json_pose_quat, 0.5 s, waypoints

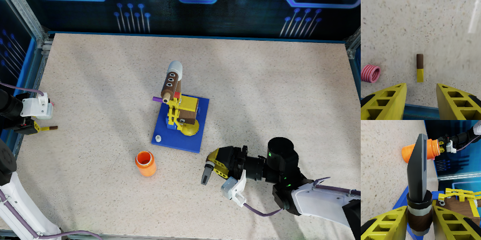R 260 -52 92, 23 93 -28, 30 21 93, 27. L 373 475 54, 3 -26 -97, -99 -14 0, 35. Camera 34 34 826, 43 1 -90, 4 -100 1
{"right": {"position": [0.260, -0.052, 0.092], "rotation": [0.002, 0.192, 0.778, 0.598], "gripper": 0.027}, "left": {"position": [0.373, 0.475, 0.054], "rotation": [0.086, 0.748, -0.651, 0.097], "gripper": 0.035}}

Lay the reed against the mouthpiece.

{"right": {"position": [0.268, -0.052, 0.103], "rotation": [0.033, 0.185, 0.770, 0.610], "gripper": 0.000}, "left": {"position": [0.373, 0.476, 0.056], "rotation": [0.081, 0.747, -0.652, 0.097], "gripper": 0.034}}
